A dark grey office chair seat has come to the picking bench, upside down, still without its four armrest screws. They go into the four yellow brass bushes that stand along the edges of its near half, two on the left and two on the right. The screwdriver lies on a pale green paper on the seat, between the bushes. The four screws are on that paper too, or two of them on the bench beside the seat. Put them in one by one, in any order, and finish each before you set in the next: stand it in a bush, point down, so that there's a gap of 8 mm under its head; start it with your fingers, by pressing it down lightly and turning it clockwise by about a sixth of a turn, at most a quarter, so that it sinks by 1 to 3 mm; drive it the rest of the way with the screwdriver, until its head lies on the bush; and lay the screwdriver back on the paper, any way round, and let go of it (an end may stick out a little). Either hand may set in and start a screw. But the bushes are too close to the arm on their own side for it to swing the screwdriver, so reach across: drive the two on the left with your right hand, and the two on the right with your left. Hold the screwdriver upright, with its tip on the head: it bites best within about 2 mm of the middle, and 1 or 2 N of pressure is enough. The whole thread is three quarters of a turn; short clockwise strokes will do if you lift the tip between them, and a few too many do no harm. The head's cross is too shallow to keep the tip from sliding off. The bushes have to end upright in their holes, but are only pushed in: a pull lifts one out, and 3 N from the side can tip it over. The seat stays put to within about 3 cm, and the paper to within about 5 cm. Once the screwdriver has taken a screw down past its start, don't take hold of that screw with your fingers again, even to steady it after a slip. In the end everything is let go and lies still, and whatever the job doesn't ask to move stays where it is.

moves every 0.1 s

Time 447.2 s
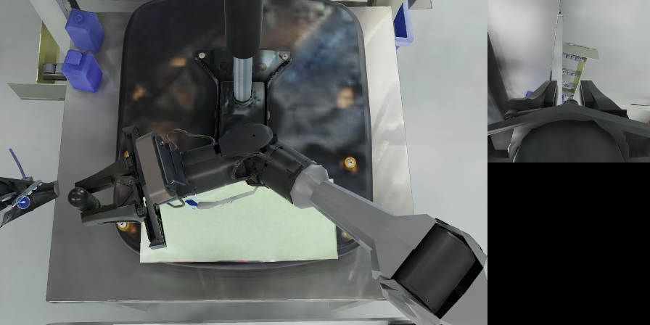C573 R449674292404504472528496404024 L415701306490587549402500480023

R500512499503500501490
R500516499501500499490
R500521500500500497490
R499524502500508496490
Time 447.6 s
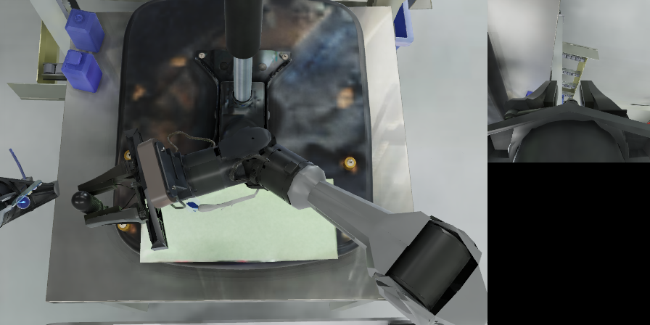C573 R449678292404504473527498404024 L415701306490587549402500480023

R499524504500516495490
R500524506500523494490
R500524506500525493490
R501525507499525493490
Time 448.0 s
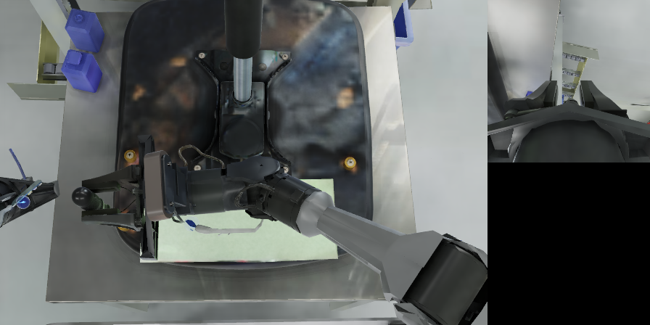C573 R448678293400504495505497400024 L415701306490587549402500480023

R502526506499525493490
R502526504499524492490
R503527502499523492490
R502506497500514498490
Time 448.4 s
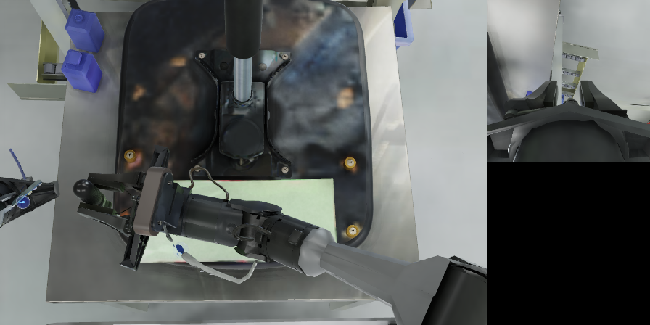C573 R448679296403505523477495403024 L415701306490587549402500480023

R502488493503505503490
R500488489504491502490
R499489486505481501490
R499489483505474501490
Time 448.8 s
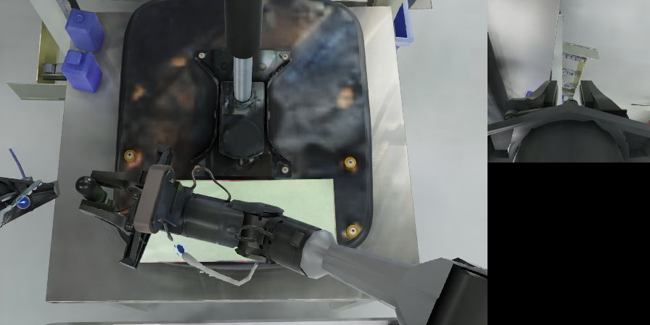C573 R449679297402506520479494402024 L415701306490587549402500480023

R498489482506471502490
R498492481505470502490
R499495481504470501490
R500499482503470500490
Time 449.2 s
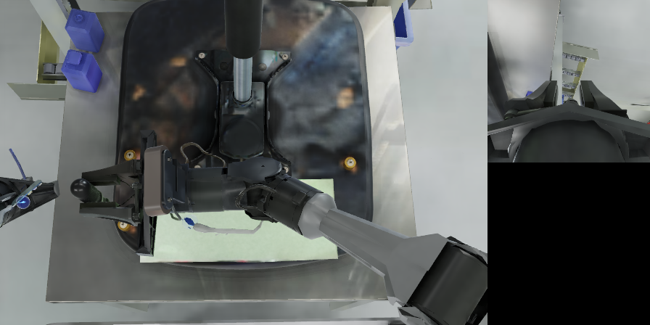C573 R448676295400503493507497400024 L415701306490587549402500480023

R501501483502471500490
R502504486501480500490
R503505490501489500490
R502512494501495498490
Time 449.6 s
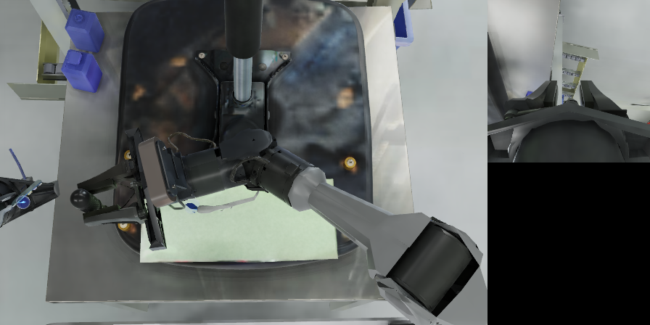C573 R449677292404503473527497404024 L415701306490587549402500480023

R501517498501498496490
R500521501501507495490
R500524504501515494490
R500524506501522494490
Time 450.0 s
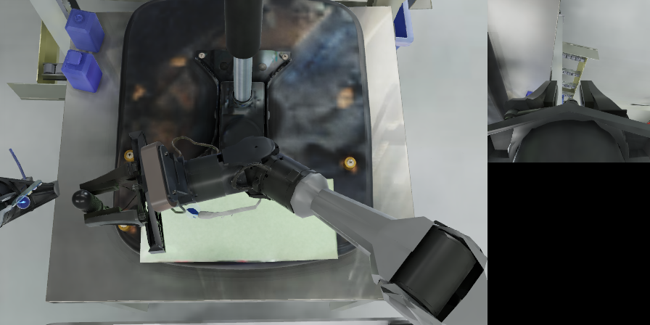C573 R449678292402504481519497402024 L415701306490587549402500480023

R500523507500525494490
R501524507500526493490
R502525506499525493490
R503526505499524492490
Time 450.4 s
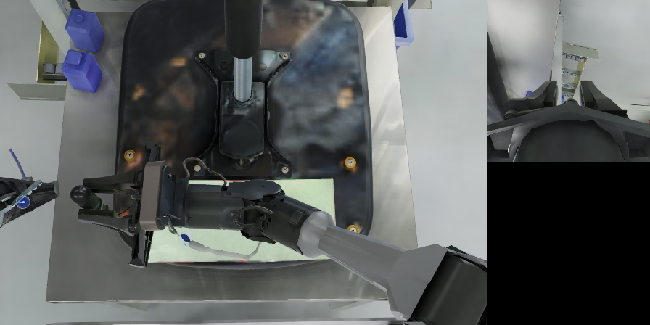C573 R448679294400504509491496400024 L415701306490587549402500480023

R504526503499523492490
R503507498501514497490
R502488494503505502490
R502487490502492502490
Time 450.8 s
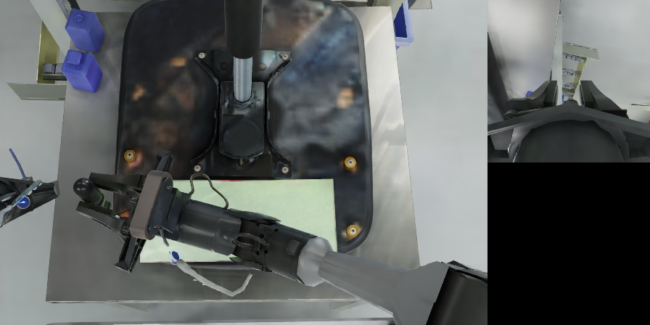C573 R448679296404505527473494404024 L415701306490587549402500480023

R501487487501482501490
R500486485500475501490
R499484482500471502490
R499485480500470502490
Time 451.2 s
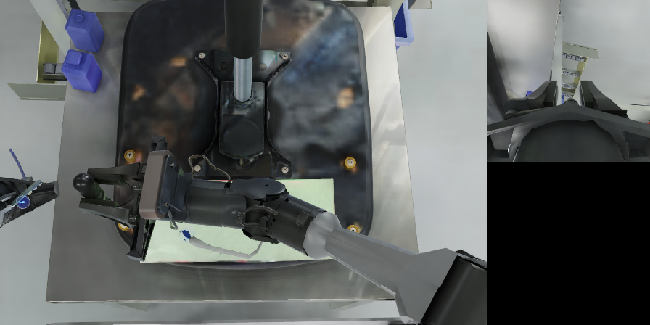C573 R449676296400505508492490401024 L415701306490587549402500480023

R499489480499470501490
R500492482498470500490
R501493484497471499490
R502496487498480499490
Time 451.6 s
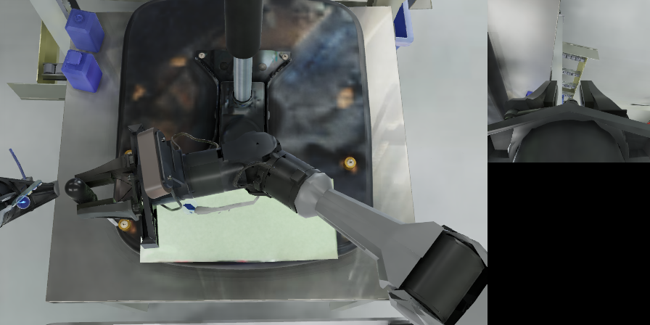C573 R448672293402503478521486403024 L415701306490587549402500480023

R502499490499489499490
R501500494500496500490
R500500498
R500500499
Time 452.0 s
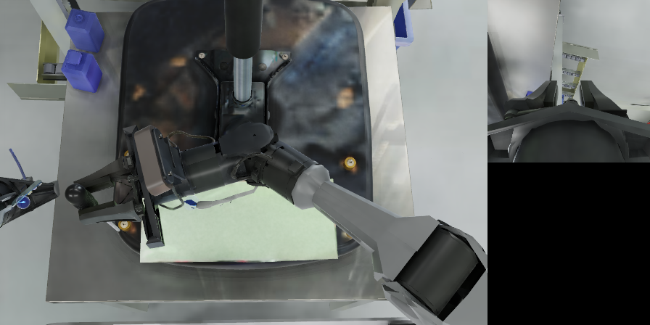C573 R449672291404503472527486405024 L415701306490587549402500480023

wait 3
R501504500503500501490
R501508500506500501490
R501512500509500502490
R501515501510500502490
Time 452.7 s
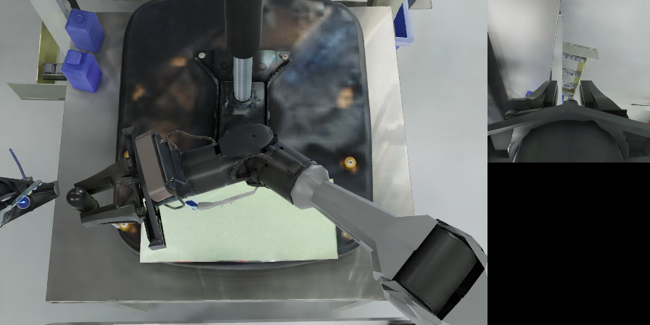C573 R449674291404503471528493404024 L415701306490587549402500480023

R501515501507500501490
R501513501503500500490
R501517502501501498490
R501522502500501497490
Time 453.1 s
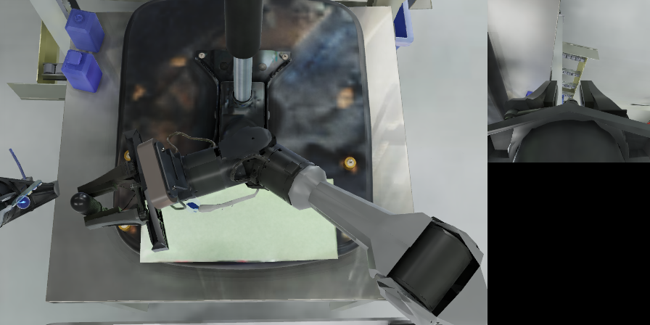C573 R449678291404505471529498404024 L415701306490587549402500480023

R500524505500509495490
R500524507500517495490
R500524508500523494490
R500524509500526493490
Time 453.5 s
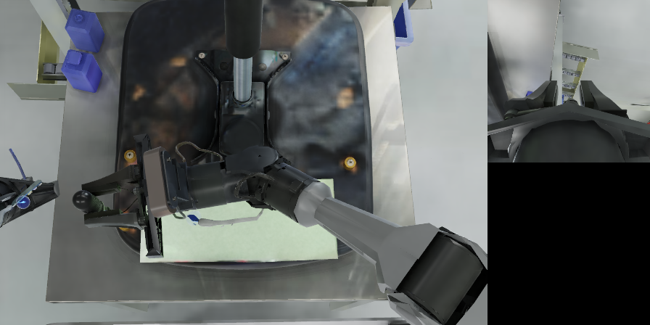C573 R449679292401504487513497401024 L415701306490587549402500480023

R501524509500526493490
R502525508499525492490
R503526506499524492490
R504527504499523491490
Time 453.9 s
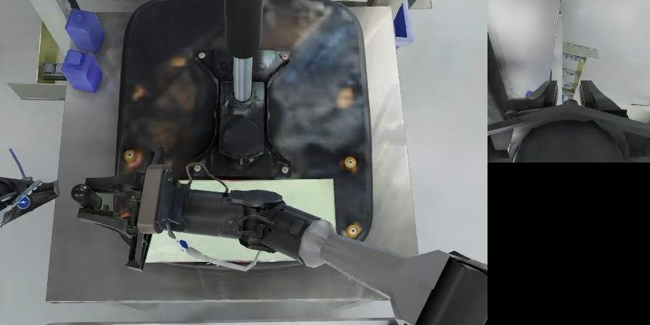C573 R448679294401504515485495401024 L415701306490587549402500480023

R504509500501514496490
R503490496503506501490
R502489493503492501490
R501490489503482500490
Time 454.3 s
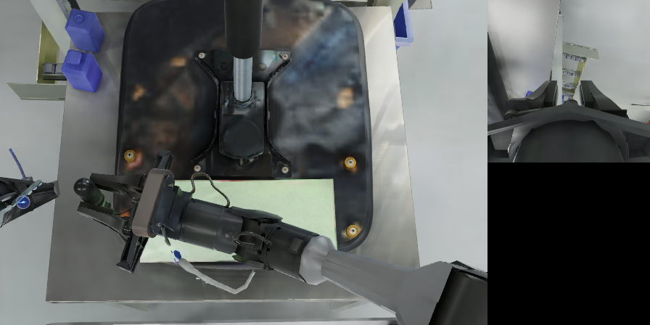C573 R449679296403506524476492403024 L415701306490587549402500480023

R501488487501476500490
R500487484501472501490
R499487482500471501490
R499490482499471500490
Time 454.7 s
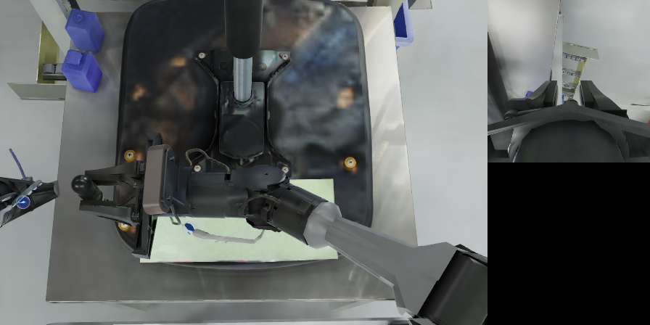C573 R449675295400504503497489401024 L415701306490587549402500480023

R500493483498472499490
R501494486497473499490
R502498489498481499490
R502500493499489499490
